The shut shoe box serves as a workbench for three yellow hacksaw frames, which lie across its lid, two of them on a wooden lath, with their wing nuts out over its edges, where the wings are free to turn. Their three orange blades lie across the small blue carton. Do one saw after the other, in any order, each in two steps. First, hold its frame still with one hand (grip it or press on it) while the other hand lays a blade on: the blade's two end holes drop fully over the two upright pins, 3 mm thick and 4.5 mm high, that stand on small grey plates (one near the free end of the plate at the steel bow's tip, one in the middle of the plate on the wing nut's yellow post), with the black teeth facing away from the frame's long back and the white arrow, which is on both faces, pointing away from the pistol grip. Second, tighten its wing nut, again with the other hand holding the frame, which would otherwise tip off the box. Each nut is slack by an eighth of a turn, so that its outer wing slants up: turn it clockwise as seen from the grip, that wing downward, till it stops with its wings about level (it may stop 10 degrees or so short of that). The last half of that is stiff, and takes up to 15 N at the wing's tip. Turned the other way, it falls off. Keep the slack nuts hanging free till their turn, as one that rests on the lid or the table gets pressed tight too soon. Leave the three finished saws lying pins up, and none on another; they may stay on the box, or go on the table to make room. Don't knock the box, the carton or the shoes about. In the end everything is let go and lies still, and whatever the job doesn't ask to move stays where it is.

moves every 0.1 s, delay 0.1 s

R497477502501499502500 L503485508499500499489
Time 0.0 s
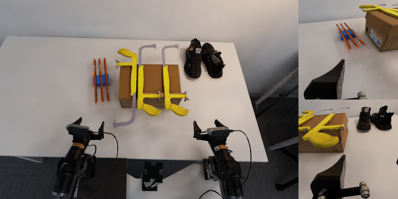C563 R570692319487535593599510510100 L438695322514538591598506482100

R494454505503499504500 L505471515499501498489
R493436507503499505493 L508459526500501496483
R493432509502499506493 L509453534502500494488
R493442510499499506490 L508461536502500494483
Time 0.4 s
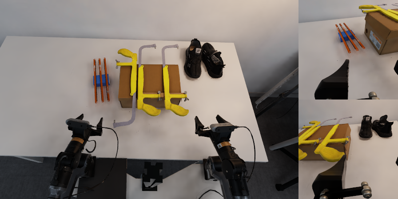C563 R568677321484531594598514512096 L439689326515542589598505481082

R493451511497500505494 L508469535502499494488
R494458512496500505500 L507476533501499494494
R496473509497500503500 L506482524501499495500
R495475513495501504491 L504487526501498495489
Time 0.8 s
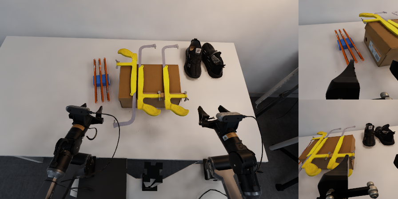C563 R566660324481531593597520513088 L441681336516543589598501482068

R494473518493501505491 L504492530500498495489
R492466522492502506495 L503493535499497494494
R494475516494502505500 L502491526501497495500
R492482521492503505491 L500494527501496495488
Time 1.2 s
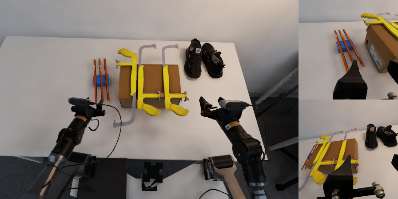C563 R564650329480535591596527511080 L442681344515545588599498484058

R490485528489504504491 L497499530501494495488
R489483535487506505495 L496501535500492494494
R489488539487509504490 L492503534501490495489
R488495541487509503490 L489506533500489497489
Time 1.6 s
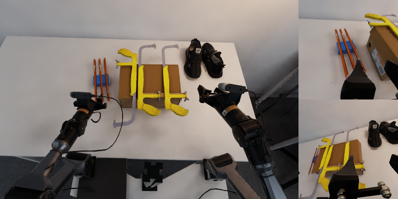C563 R561644338480545587594535504069 L442683351513547587599492489045

R487501541486509502494 L486508530500488499494
R486507540487510501490 L485511526499488501489
R485512539488510500491 L484514522498489502489
R484515538488511500495 L484516520498489502494
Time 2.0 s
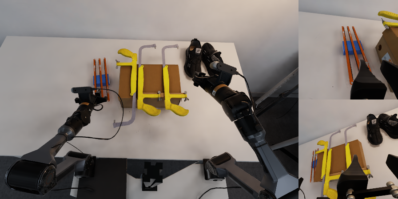C563 R556645351486557581592538489056 L438689359503551586600491502030

R490511527492508499500 L489509515499493502500
R490513525493508499492 L490512513498494503500
R487516526493509498492 L490516511497494504500
R484521532492511498495 L488522512495493504500
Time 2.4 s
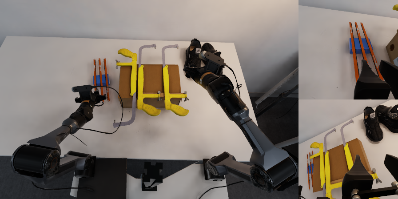C563 R551650361493566575590536477048 L435695363495555583599494510027

R489517523494509498500 L492515510497495503500
R490516520496508497493 L494517510497497502500
R490515519497508497494 L495519509497498502500
R490516519497508497500 L495521509497498501500
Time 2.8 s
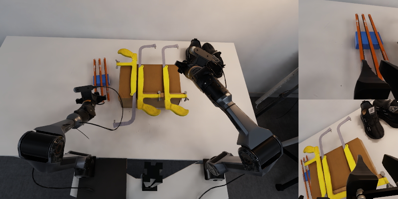C563 R545657370502571570588532465040 L432704364489561578599499514027

R492514516497507497500 L495516509498498501500
R494512513498506497495 L496508508
R496509511499505497495 L497501508
R497508509499504497500 L498497507
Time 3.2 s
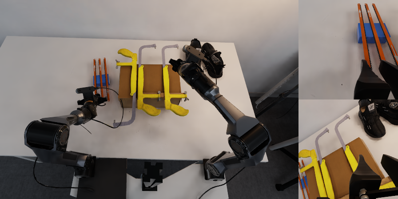C563 R542661373507573568586530459037 L431709365488564576599500515027

R498506508499504498500 L498496507
R498506508499504498500 L498496507
R498506507500503498500 L498496507
R498506507500503497500 L498496507
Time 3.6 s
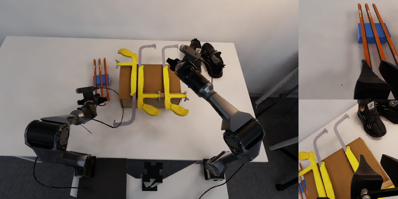C563 R540663376510574566585529456035 L431709365488564576599500515027

R499505506500503497500 L498496506
R500502505 L498497506
R502501503 L498497506
R503500502 L498497506
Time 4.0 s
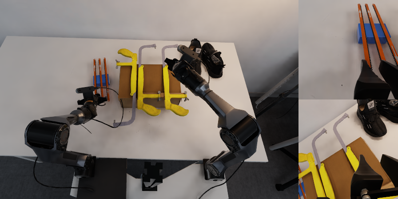C563 R539665377512574566584528454035 L431709365488564576599500515027

R503500502 L498497506
R503500502 L498497506
R503500502 L499497505
R502500502 L499497505
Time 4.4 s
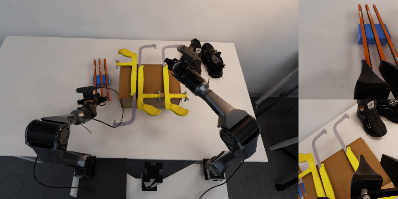C563 R539665377512574566584528454035 L431709365488563576599500515027

R503500502 L499497504
R502500501 L499498504
R502500501 L499498504
R502500501 L499498504
L499498504
R502500501 L499498504
L499498504
L499498503
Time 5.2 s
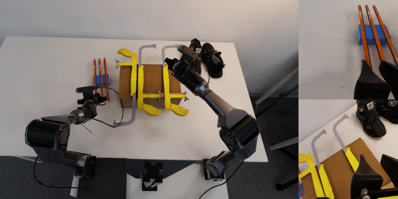C563 R540665377513574566584527453035 L431709366488563577599500516027

L499498502
L500499502
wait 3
L500505501
L501510501501500500500
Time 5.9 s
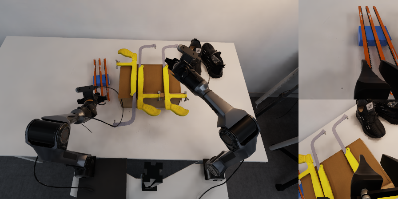C563 R540665377514574566584526453035 L431708366487563577599500516027

L501513501502500501500
L501510499
L501510497
L502510497
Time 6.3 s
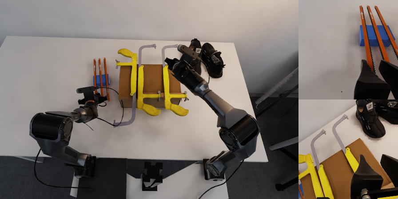C563 R540665377514574566584526453035 L430711368486561578599501517027

L502509497
L502508496
L501508496
L501510496
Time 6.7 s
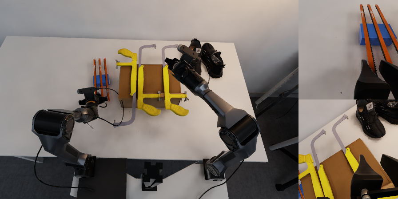C563 R540665377514574566584526453035 L430713368486560579599501517027

L501510496
L501507496
L501505495
L501504495499500500473
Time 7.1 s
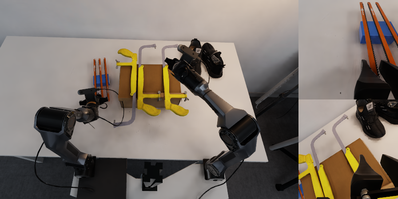C563 R540665377514574566584526453035 L431715368486560579599501517027

L501504495499500500473
L501504496499500500487
L501504496498500500488
L501503496498500500488
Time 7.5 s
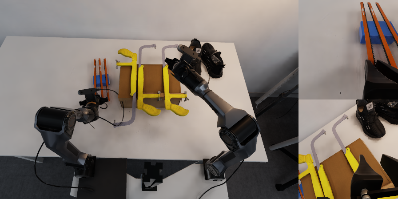C563 R540665377514574566584526453035 L431715368486560579599501517013

L501503495
L501503496
L501503496
L501503496
L501503496
L501503496
L501503496
L501503496
L501503496
L501503496
L501503496
L501503496
L501503496
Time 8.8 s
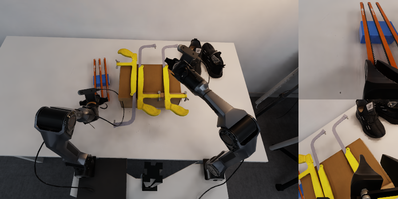C563 R540665377514574566584526453035 L431715368486560579598501517013

L501503497
L501502497
L501502497
L501502497
L501502497
L500502497
L500502497
L501502497
L500502497
L500502497
L504488499500502498490
L507473501501503496490
L509465502501504495490
L507457508503506495490
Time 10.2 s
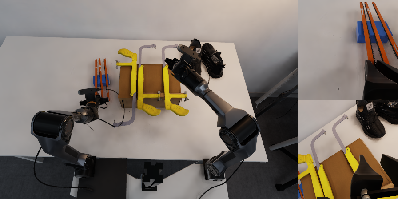C563 R540665377514574566584526453035 L433710366491562578599498514013

L505452511505507496490
L503451512506509496490
L504450509505510500490
L504450506503510503490
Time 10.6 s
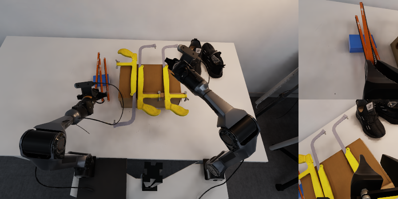C563 R540665377514574566584526453035 L435699368500560580600492506013

L504453504502509505490
L511455503503509505490
L518457502504509504490
L523457502505508504490
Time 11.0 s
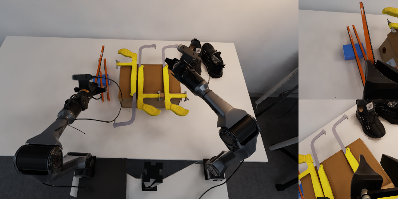C563 R540665377514574566584526453035 L438686369507560580600495495013

L528458501505507503490
L529460500505506504490
L529461499505506503490
L532463500504505504490
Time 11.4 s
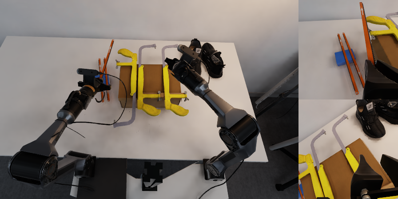C563 R540665377514574566584526453035 L448675368512558580599500485013

L535465500504505505490
L535467501504504505490
L536474502505504505490
L539480502504504506490
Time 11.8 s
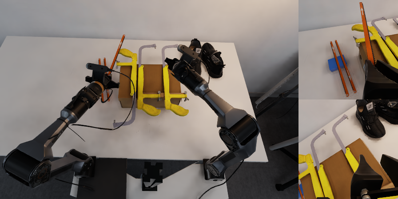C563 R540665377514574566584526453035 L460666367515557581597506478013

L540485503504504505490
L541488502504504505490
L542492501504504504490
L542495500504504504490
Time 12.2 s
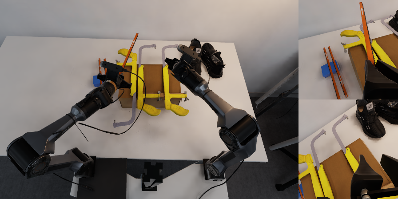C563 R540665377514574566584526453035 L474663366516556581595513472012

L542498498504504504490
L542500496504505503490
L541501495504505503490
R493500503 L541504493504506503490
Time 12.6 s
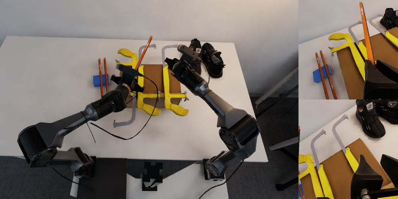C563 R540665377514574566584526453035 L488665363519555581592519466012

R487500507 L540506492503506503490
R483500508 L536506492503505502490
R487500505 L526502495503503501490
R489500504 L521501496503502501490
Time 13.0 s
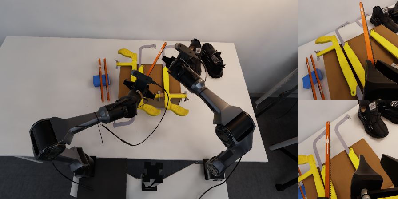C563 R537665380514574566584526453035 L500669359523554581588523459012

R490500504 L518501496503502501490
R491500504 L518501496502502501490
R491500502 L516501497502502500490
R493500502 L513499498502502500490
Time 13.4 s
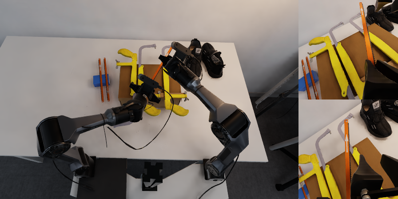C563 R533665381514574566584526453035 L506671356525555580586525456012

R494500501 L511498499
R495500501 L510498500
R495500501 L510498500502501500490
R495499501 L509497500
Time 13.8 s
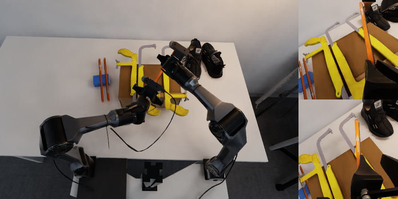C563 R532665382514574566584526453035 L509673354526555579585526454012

R495500501 L509497500
R497500500 L506496501
R498500500 L504495503
L503494504
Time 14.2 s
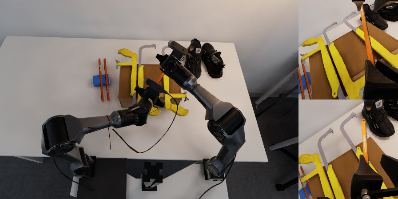C563 R531665383514574566584526453035 L511674353527555579584527453012

L503494504
L502494504
L502494504
L502494504
L502494504
L502494503
L502495503
L501497502
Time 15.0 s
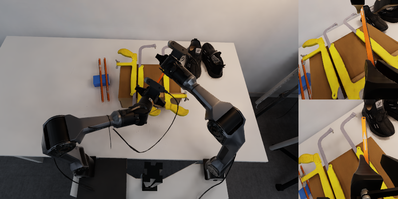C563 R530665382514574566584526453035 L511673354527554580585526454012

L501498501
L500498501
L500498501
L500498501
L501498501
L500498501
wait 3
R500506505
R500511510501499501500
R500510510
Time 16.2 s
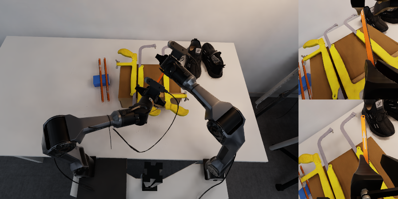C563 R530666383514574566584526453035 L511672354527554580585527454012

R501510512501499501495
R501511511501499500495
R501512511
R501509508
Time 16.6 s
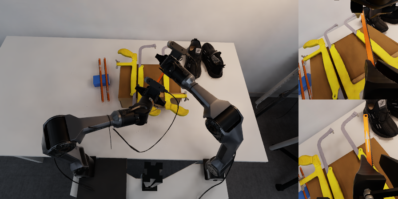C563 R530668386513574566585527454031 L511672354527553580585527454012

R502509507
R502509507
R502508506
R502508506
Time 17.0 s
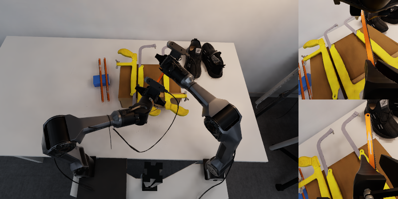C563 R530670388513573567585527454031 L511672354527553580585527454012

R503509507
R503508506
R502506504
R502504503
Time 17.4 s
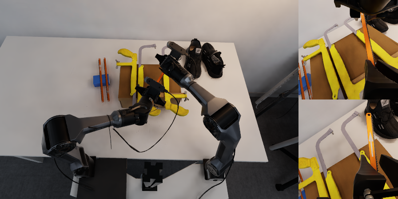C563 R531672389513573567585527454031 L511672354527553580585527454012

R502503502501500500470
R502504502500500500470
R501504502500500500484
R501503502500499500489
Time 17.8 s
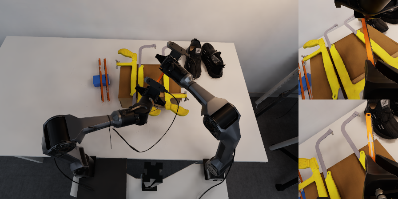C563 R531672389513573567585527454012 L511672354527553580585527454012

R501503502500499500489
R501503502500500500489
R501503502
R501503502
R501503502
R501503502
R501503501
R501503501
R501503501
R501503501
R501503501
R501502501
R502502501
R502502501
R502502501
R502502501
R502502501
R502501501
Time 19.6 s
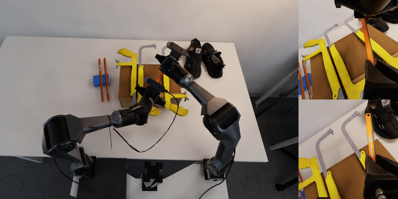C563 R530672389513573567585527454012 L511672354526553580585527454013

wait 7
L501499500500501500520
L501499500500501500520
L501500500500501500515
R495497497
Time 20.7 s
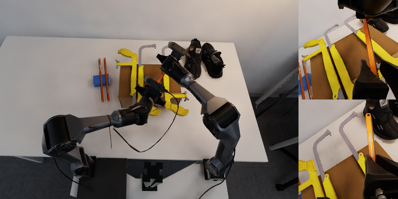C563 R533674390514573566584526453012 L511672354526553580585527454030

R493496496
R493496496
R494496497
R494496497 L497493490
R494496497 L494485480
R502500507499491498490 L493482475498501501500
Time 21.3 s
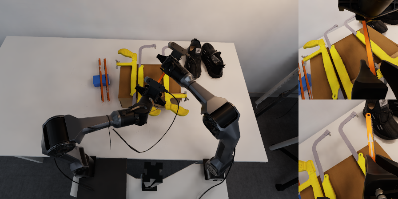C563 R533674390515573566584526453012 L512670353528553580585526453031

R510504517497484494490 L490486477497500503500
R518507525495479491490 L494495491492504506500
R521510528494477490490 L500500502489508507500
R519509529494476490490 L506505512486513508493
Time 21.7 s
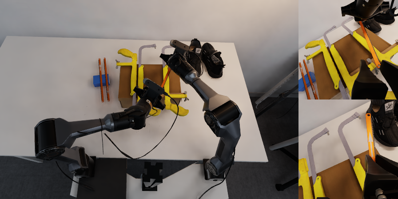C563 R538676396510576565592518465012 L511665347530557577582526449031

R517506530495476491490 L511509516484516508493
R515505529496477492490 L516513518484518508491
R514506527496478492490 L518516518484519507494
R510507522497482494490 L518517519486520505493
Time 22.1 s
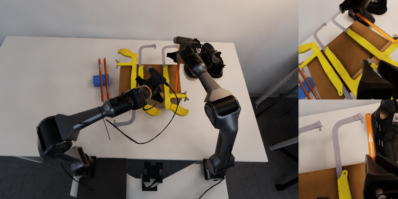C563 R547681406502581559599505490012 L514666354536572559569523431020

R507509517498486495490 L518516519488521503495
R502512509498491498490 L517516519490521500494
R499513505499494499490 L517516518491522498495
R496506503500497501490 L517515518492522495495
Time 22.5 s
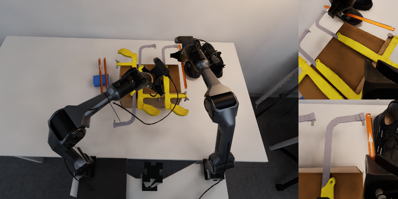C563 R550686410499583556600500501012 L518668360546577544553516417013

R496501502 L517515518494523493500
R496498501 L517514518495523491500
R496497500 L518513519496524489500
R496497500 L517513517496522489500
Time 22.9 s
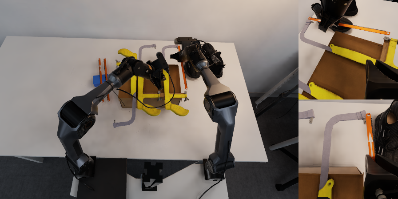C563 R550688411499583556600500502012 L523671367561575527532508406009

R496497500 L516513514496520490500
R496497500 L511511508496513493500
R496497500 L510512504497510495491
R497497500 L509512502497507496491
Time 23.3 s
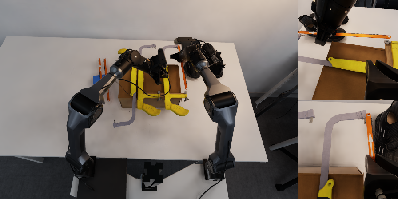C563 R550688411498583556600500502012 L527674372571569514515504401005

R497497500 L508512502497506497500
R497496500 L506510501497505498500
R497496500 L505510500497503498500
R497496500 L504511499497502499500
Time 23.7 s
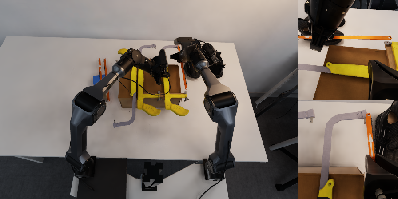C563 R550688411498583556600500503013 L530676373574567509509504400000

R497496500 L504512499497501499500
R497496500 L504514500497501499500
R498496500 L504513501497500499500
R498497501 L503512501497500499500
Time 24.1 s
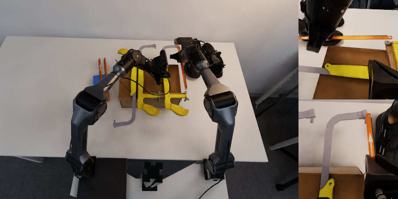C563 R549688411498583556600501503013 L530678373574567508508503400000

R499497501 L502510501497500499500
R499497501 L502508500497500499500
R499497501 L501508501497499499500
R499497501 L501507501497499499500
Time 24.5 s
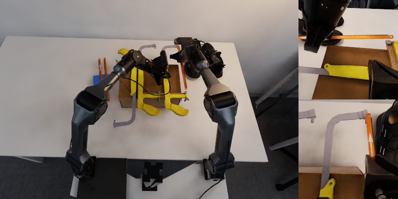C563 R549688411498583556600501503013 L531679373574567508508503400000

R499497500 L501507500497499499500
R499497501 L501507500497499499500
R499497501 L501507501
R499497500 L501507500
R499497500 L501507500
R499497500 L501507501
R499497500 L501507501
R499497500 L501507500
R500499499502500500490 L502513500497500499500
R500500498 L502517500497499499500
R500500498 L502518500497499499500
R500499498502500499490 L502518501497499499500
R500498498503499499490 L503517500497500499500
